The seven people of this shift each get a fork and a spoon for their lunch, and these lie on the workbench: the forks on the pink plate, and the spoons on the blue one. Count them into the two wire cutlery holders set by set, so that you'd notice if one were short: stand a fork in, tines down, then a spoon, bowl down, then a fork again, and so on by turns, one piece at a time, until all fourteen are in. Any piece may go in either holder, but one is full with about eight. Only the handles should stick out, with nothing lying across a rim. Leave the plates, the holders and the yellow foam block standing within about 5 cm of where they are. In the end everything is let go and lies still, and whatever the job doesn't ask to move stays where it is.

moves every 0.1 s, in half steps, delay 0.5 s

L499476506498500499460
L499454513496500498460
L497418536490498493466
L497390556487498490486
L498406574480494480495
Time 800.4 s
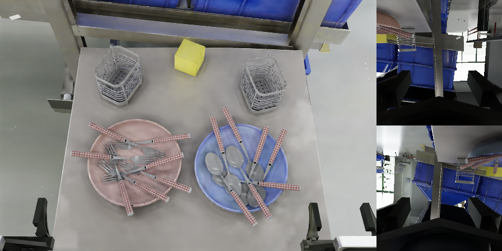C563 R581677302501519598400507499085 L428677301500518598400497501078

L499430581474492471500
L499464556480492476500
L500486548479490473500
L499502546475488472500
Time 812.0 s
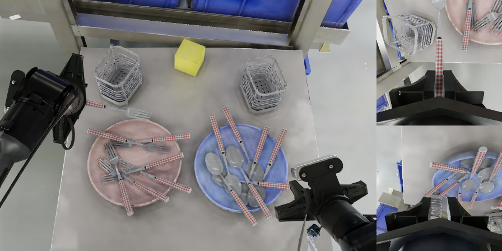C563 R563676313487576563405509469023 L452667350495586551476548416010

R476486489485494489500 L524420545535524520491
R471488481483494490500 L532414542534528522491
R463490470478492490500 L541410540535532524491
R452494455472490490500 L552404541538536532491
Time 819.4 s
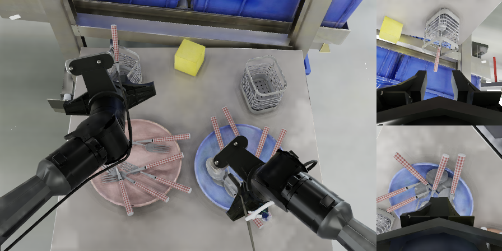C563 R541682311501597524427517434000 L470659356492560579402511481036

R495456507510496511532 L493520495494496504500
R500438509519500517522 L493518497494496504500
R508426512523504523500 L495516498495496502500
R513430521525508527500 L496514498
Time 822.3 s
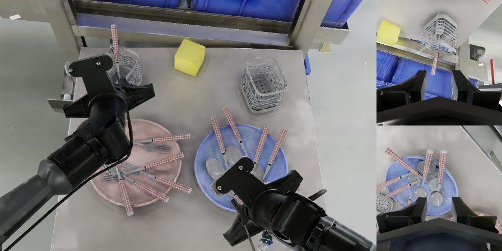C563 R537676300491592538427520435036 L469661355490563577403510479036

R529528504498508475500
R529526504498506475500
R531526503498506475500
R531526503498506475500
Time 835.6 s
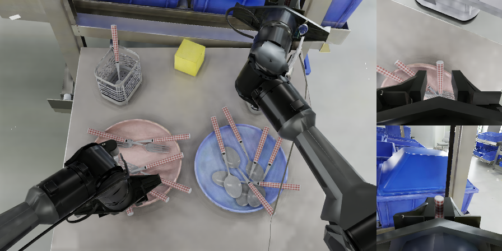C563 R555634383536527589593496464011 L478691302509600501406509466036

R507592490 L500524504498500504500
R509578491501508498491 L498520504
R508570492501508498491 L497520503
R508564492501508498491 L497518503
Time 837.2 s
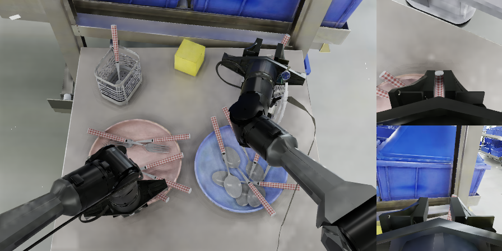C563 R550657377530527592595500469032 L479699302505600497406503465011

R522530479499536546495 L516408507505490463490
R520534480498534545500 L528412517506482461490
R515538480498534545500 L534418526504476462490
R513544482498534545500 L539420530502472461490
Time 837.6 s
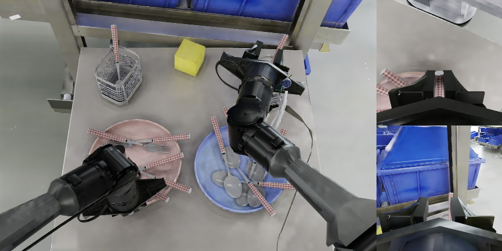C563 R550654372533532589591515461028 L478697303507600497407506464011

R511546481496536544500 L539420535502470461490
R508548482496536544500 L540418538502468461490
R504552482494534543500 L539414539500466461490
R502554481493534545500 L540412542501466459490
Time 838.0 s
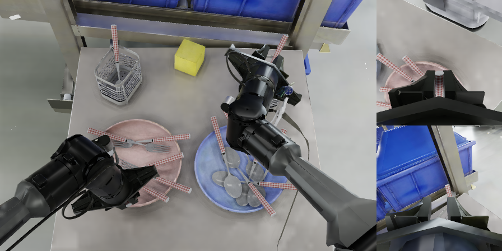C563 R550656370535541584576540449023 L480684305526597501413524456011

R500554480493534545500 L538408543501466459490
R498554479493536545500 L537406545501466459490
R498552479494536543500 L535404550500466456490
R496554479492536542500 L534404552500468456490
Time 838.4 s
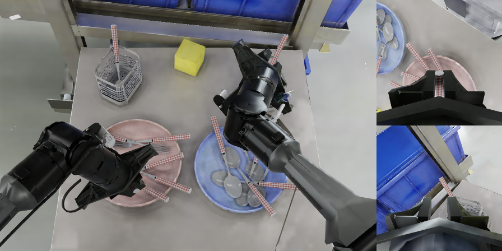C563 R550659369535548580559556441023 L484677309538592505425534444011

R493554477491536544500 L530406555498468455490
R490554478491538544500 L529406559498468455490
R488554477491538544500 L524408563496468455490
R486554476489538543500 L523406567496468455490
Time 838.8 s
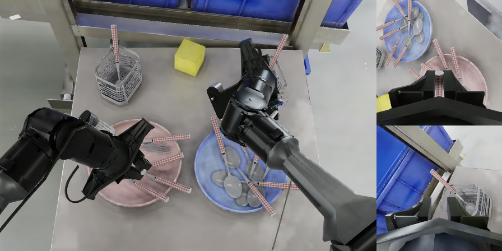C563 R548662367533556576534567435023 L488667315550586512442544431011

R483552475489536543500 L516408573496468455490
R480552476489536545500 L512408576496468455490
R478552475487538544500 L507410578497468453490
R476552476487538544500 L504412580495468452490
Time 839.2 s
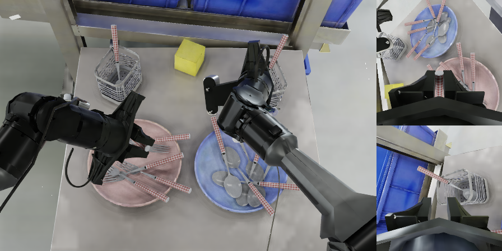C563 R546665365531564570507572431023 L490658322561577518462549421011

R475552473487540544500 L499412581495470452490
R473550473487540544500 L497412582495470452490
R468548473485540544500 L491414579493470451490
R466548472485538544500 L489414578493470451490
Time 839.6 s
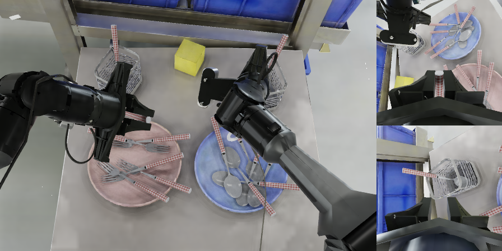C563 R543668363527571565479570432023 L490650333569568524483548414011

R465546471483538543500 L486412577494472449490
R463546470483538543500 L482410575494472449490
R458542471481540544500 L477410573494472449490
R457542470481540544500 L473410571494472449490
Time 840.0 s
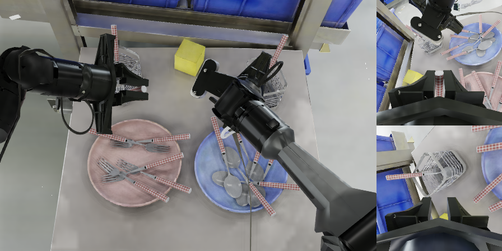C563 R539671361521578559452561437023 L488646345575559531505541409011

R454544471481540544500 L467410569495474447490
R452544470481538544500 L466408568495474447490
R463540475481528533500 L478412545501482459490
R464542478482526531500 L477412538503484460490
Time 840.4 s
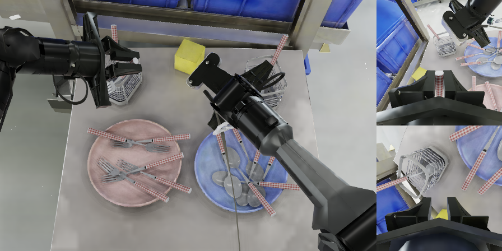C563 R535673358514584553430547445023 L484643357578550537525530408011

R464544482483524529500 L477412532504486462490
R462546481483526529500 L477410532504484460490
R465542485485520524500 L484412521506488466490
R468542488487514520500 L485412515507490468490
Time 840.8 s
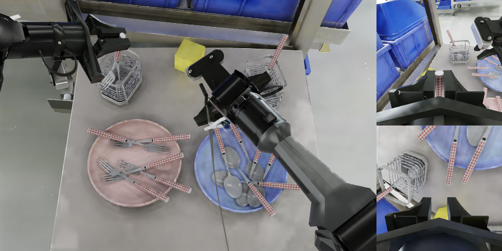C563 R530675356507588547414529458023 L478641369580541544541516410011

R471542492488510517500 L489412510509492469490
R471544492488510517500 L488412508511492470490
R474544490489510515500 L490412507510492472490
R476546489487510514500 L491410505510492472490
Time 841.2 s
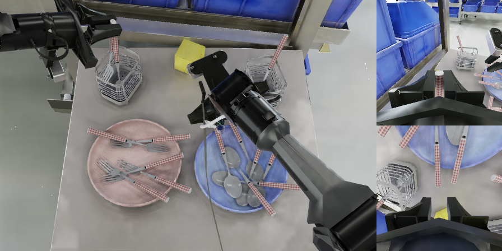C563 R527677355503590543408519466023 L474640375581536547548507413011

R477546488487508514500 L491410505510492472490
R477546488487508514500 L490410507512492473490
R478542486488508512500 L492410503513494475490
R480536487488506512500 L496410498515494476490
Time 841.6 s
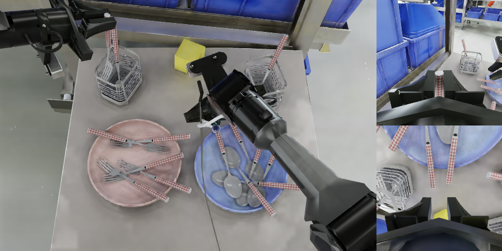C563 R526679355501591542406516469023 L471640378581533549551503414011

R480532485489506510500 L501410494514496478490
R480530485489506510500 L502412490514496478490
R482530486489506510500 L502412490513496480490
R482530486489504510500 L502412490515496480490
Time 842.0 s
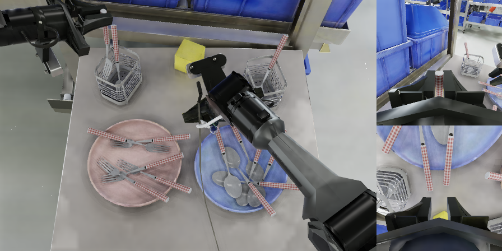C563 R525682356500591541405514471023 L470640380581531551553499415011

R484524486492504508500 L502420490514498482490
R489514491495502507500 L504436491511500485490
R493506497 L503460493507500490490
R496502498 L502482496502500495490
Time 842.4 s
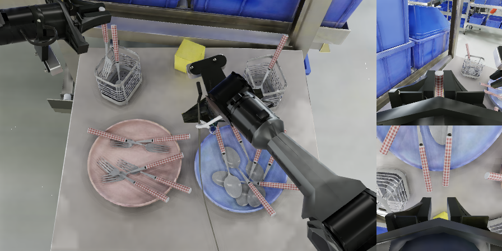C563 R525683355500591541405512471023 L469639380581529551554498416011

hold
hold
L499506502
L499504502
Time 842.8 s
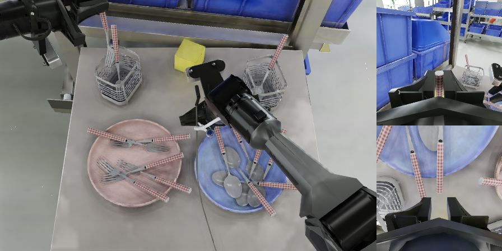C563 R523686354497593537404508473023 L470629379582521554555500416011

L501504503
L502504501
L502504501
L502504501
L502504501
L502504501
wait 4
R498518505 L500532500
R498538510 L499562502
R499544513 L501582498
R500546511 L501582494
R500538509 L500574489506502501490
R500532509 L500570485506504501490
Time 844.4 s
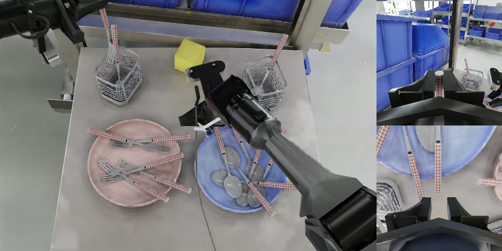C563 R523687354496593537404507473023 L470631380582520554556497417011

R500528509 L501570483506504501490
R503522508 L502554481506506501490
R504520506 L503544484507506499490
R504520506 L504538482505508498490
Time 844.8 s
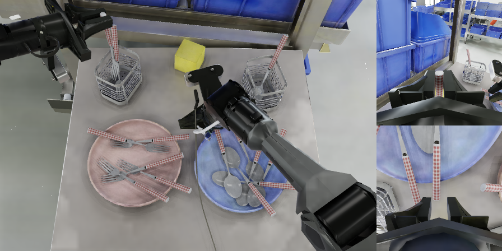C563 R523693355496593537404507472023 L470646380581521555557497418011

R504520506 L505526483505508498490
R502518505 L505516485503508499490
R503512503 L506506485503510499522
R503508503 L507500484503510499522
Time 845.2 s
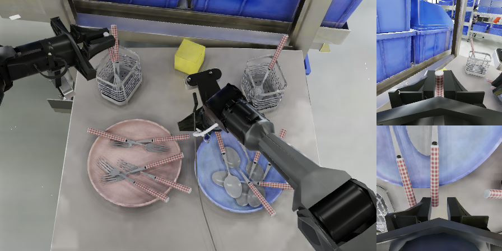C563 R522697356495593537404506472023 L469657379580521556558498419011

R503506503502502496478 L492486473502512496517
R503506503502502496478 L477472463502512496500
R504504502501502498490 L485458441499518502500
R502504501501500498490 L500450421497526507500
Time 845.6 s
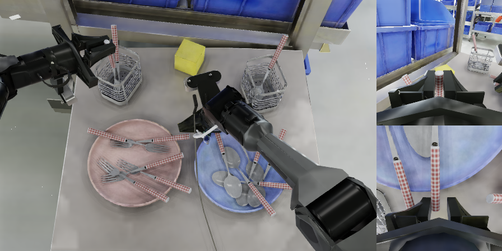C563 R522699356495593537404506472023 L469661379579521557559499419015

R502490501503500499490 L537474411494534515500
R502474501506500501490 L564500410491538520500
R500466500508500501490 L571516420491536520500
R500444500515500505490 L574528421490538522491
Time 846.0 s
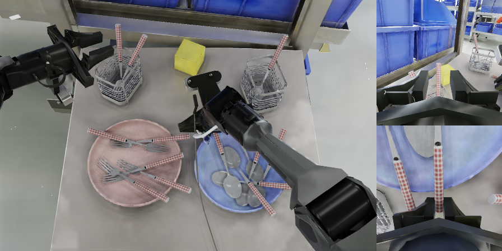C563 R523699357496593537404507473011 L464658377579521558559499420032

R497424501521500507490 L572534421489538524491
R495420502523500508490 L566536424488534523494
R492414514526498511490 L562538420489534524500
R492412523528498515490 L559542417490534526500
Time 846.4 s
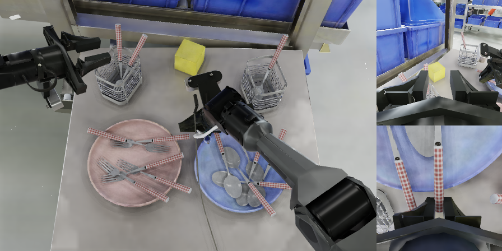C563 R523698357497592538404508473011 L470656368582529548550502413032

R493418525528498515490 L552540422491532525500
R495412531529498517490 L546544420490532526500
R500406535531498518490 L544546416492532529500
R501414533529498517490 L536542424490530526500
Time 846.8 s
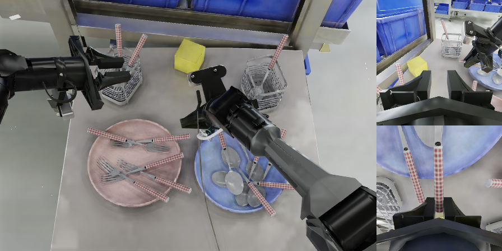C563 R523688357494588547404507474011 L480659359584541535537503407023

R500406535531496518490 L531544424492530529500
R500400535531496518490 L527546424493530532500
R501404533530496516490 L523544429495528531500
R500396530534496517490 L516544429497528531500
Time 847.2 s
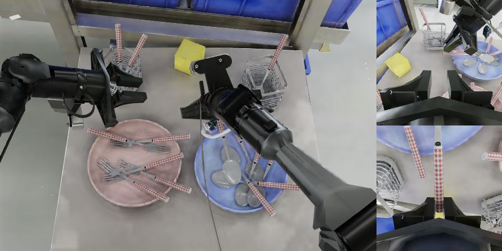C563 R522677361487581558403503474011 L488664349582552524524506403023

R499386532538496519490 L512546429498528534500
R498388530536496518490 L508544433499526532500
R505384528538496517490 L503544434500526535500
R508378527540496518490 L500544436502526536500
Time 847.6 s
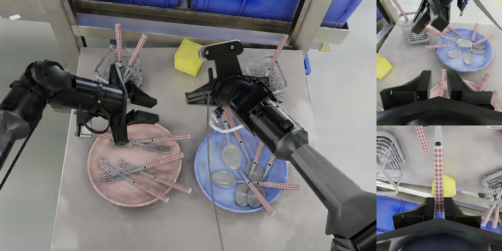C563 R524667365482572567403499474011 L494668340577562513511507401023

R508382526538494517490 L496544444502524536500
R513380521541494516490 L492542444503524537500
R518376519544496515490 L488544444506524540500
R515386515539496515490 L485540454508522536500
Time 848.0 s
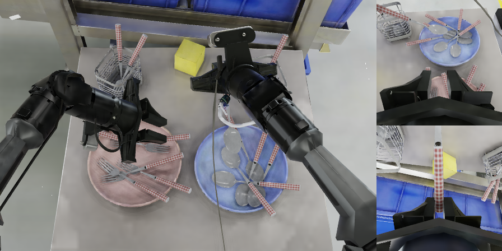C563 R525654369476560577404495474011 L498671330568573505497510401023

R527392514542498514490 L482540457512522538500
R540396513544498513490 L480538456514524541500
R531412509539498511490 L477534468512520536500
R541426516543498511490 L475532472516520538500
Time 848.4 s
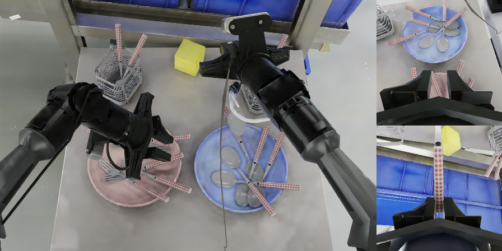C563 R528643372473548584404494473011 L499674322559580502486513402023

R548438521548496510490 L472534474520520539500
R538448519539496511490 L471532481517518536500
R532452516539494511490 L471536487519518537500
R527452514538494513490 L470538493518518539500
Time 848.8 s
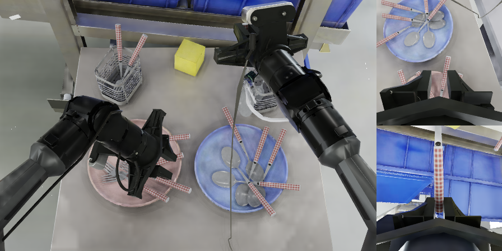C563 R535633374473533590404495473011 L500676315548588502473516405023

R529452513541494512490 L471540496518518539500
R522452510534496513490 L471534502514512532500
R518456508530496511490 L470538509509510528500
R516460507527496512490 L469542510508508527500
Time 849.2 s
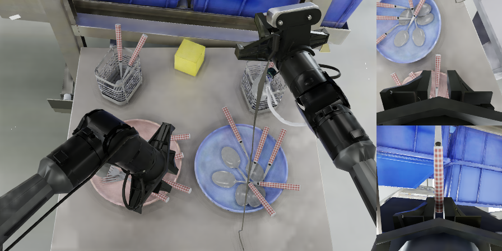C563 R544631378472518594404499472011 L500677309537593505462520410023

R516464507526496511490 L470544513506508527500
R515468506524496511490 L472546514505508528500
R513466506524496511490 L471546516505508528500
R513466506524496511490 L472546514505508528500
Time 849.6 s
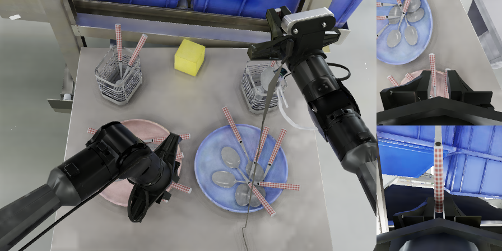C563 R548630379471507595404500471011 L500679307531595508457521412023

R513466506524496511490 L471544516506508527500
R509466504519498511490 L469538515505506524500
R504466502517498510490 L469534515506506522500
R500464500514498508490 L471530516506506522500
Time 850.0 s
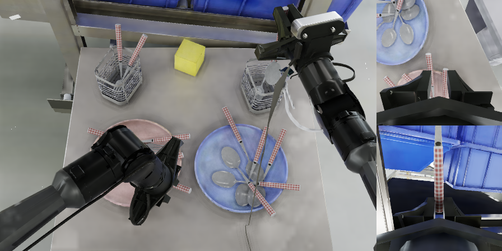C563 R551630380470499595405500470011 L500682307527596507454519413023

R502464501514498508490 L470528517506506522500
R502466501514498508490 L470528517506506520500
R502464501513498510490 L470526517506506520500
R500468500511500509490 L473520516505506518500
